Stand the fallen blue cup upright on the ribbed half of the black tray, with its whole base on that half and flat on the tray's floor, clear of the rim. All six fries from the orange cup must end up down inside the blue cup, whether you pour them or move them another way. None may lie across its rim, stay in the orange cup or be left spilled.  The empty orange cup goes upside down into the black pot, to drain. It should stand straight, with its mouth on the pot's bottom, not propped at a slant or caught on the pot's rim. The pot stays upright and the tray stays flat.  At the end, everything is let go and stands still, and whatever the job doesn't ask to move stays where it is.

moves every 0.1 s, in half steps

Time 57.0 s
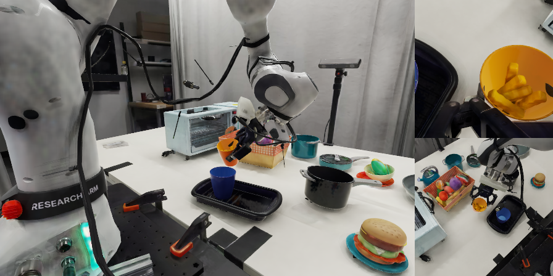C515 R514570439437569535517468593071e496436360

R480480478529450477490
R480480478529450477490
R480480478528450476490
R480480478528450476490
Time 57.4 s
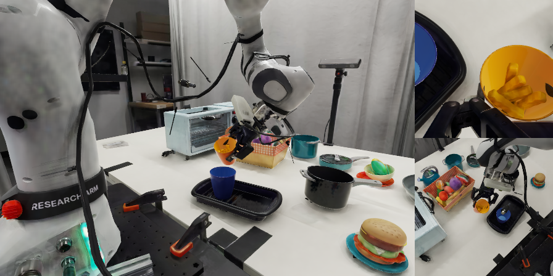C515 R512568435437573528488456589071e494433358

R481482479529450475490
R483482480529450475490
R485484480530452473490
R487486481530452473490
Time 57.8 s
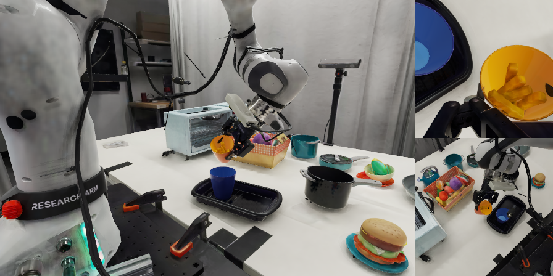C515 R509565432438576522464448577071e491430357

R487488481532452472490
R487488481530452470490
R488488483530450470490
R490488481530450470490
